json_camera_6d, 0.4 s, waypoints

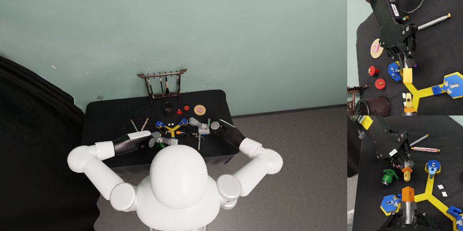R 62 126 1202, -87 15 46, 14 -83 54, 12. L -44 115 1206, 47 -14 87, -11 97 21, 12. Camera 1267, -2 -44 -90
{"right": {"position": [0.062, 0.126, 1.202], "rotation": [-0.464, -0.538, -0.703, 0.138, -0.828, 0.543], "gripper": 0.012}, "left": {"position": [-0.044, 0.115, 1.206], "rotation": [0.876, 0.193, -0.441, -0.107, 0.971, 0.212], "gripper": 0.012}}

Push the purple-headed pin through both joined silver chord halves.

{"right": {"position": [0.059, 0.126, 1.199], "rotation": [-0.495, -0.381, -0.781, 0.117, -0.920, 0.375], "gripper": 0.000}, "left": {"position": [-0.044, 0.115, 1.206], "rotation": [0.881, 0.131, -0.454, -0.123, 0.991, 0.048], "gripper": 0.000}}
